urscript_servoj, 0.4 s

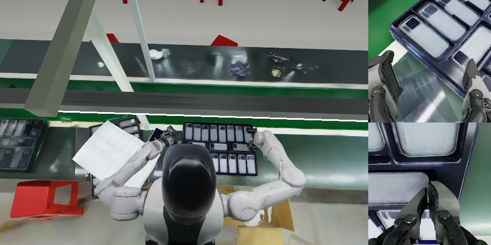R joints 5 -19 -29 -77 9 8 57, 373 -496 56, 0 0 -100, -2 -100 0, 1. L joints 73 -52 -51 -111 51 -6 -29, 414 46 148, 55 -68 -49, -75 -66 7, 79. Camera 54 9 1323, 37 0 -93, 3 -100 1
servoj([0.0946, -0.3385, -0.5115, -1.3521, 0.1605, 0.1337, 1.0023]) # right
rq_move(252) # right
servoj([1.2736, -0.9019, -0.8908, -1.9309, 0.8965, -0.1126, -0.5010]) # left
rq_move(87) # left

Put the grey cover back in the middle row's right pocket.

servoj([0.0788, -0.3510, -0.5144, -1.3391, 0.1669, 0.1290, 0.9879]) # right
rq_move(255) # right
rq_move(86) # left
